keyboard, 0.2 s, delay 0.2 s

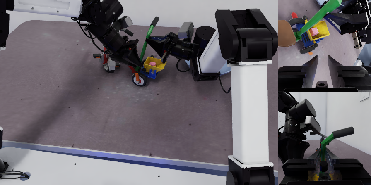R 29 389 702, -92 -11 38, 38 0 93, 10. L -14 437 633, 64 77 -2, 60 -52 -61, 24. Camera 550, -1 66 75, 100 1 0

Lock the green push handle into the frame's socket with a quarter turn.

R> f3 x10 L> x1
